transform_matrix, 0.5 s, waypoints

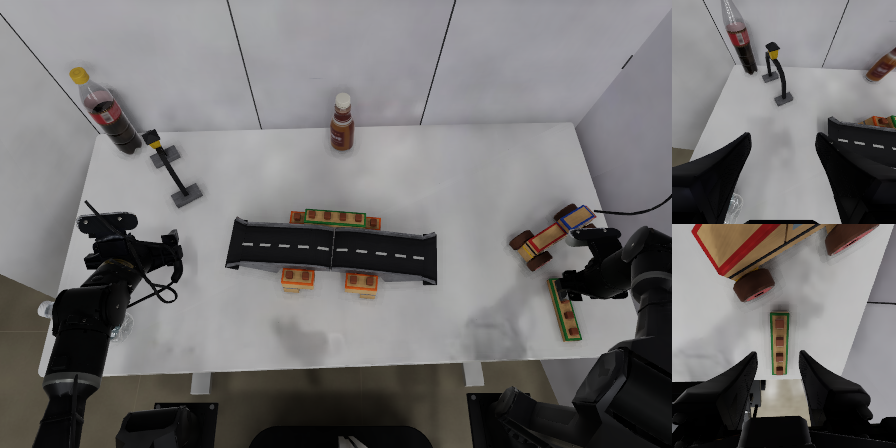R 215 -455 76, 2 -1 -100, 3 -100 1, 53. L 299 332 185, 73 6 -68, 8 -100 0, 79. Camera 2 13 852, 43 -1 -90, -2 -100 0
right matrix: 0.999 0.027 0.017 0.215 0.027 -1.000 -0.014 -0.455 0.017 0.014 -1.000 0.076; gripper: 0.053
left matrix: 0.674 0.079 0.734 0.299 0.051 -0.997 0.060 0.332 0.737 -0.003 -0.676 0.185; gripper: 0.079

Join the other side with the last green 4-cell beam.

right matrix: 1.000 0.017 0.000 0.200 0.017 -1.000 0.014 -0.457 0.000 -0.014 -1.000 0.063; gripper: 0.054
left matrix: 0.674 0.079 0.734 0.299 0.051 -0.997 0.060 0.331 0.737 -0.003 -0.676 0.185; gripper: 0.080
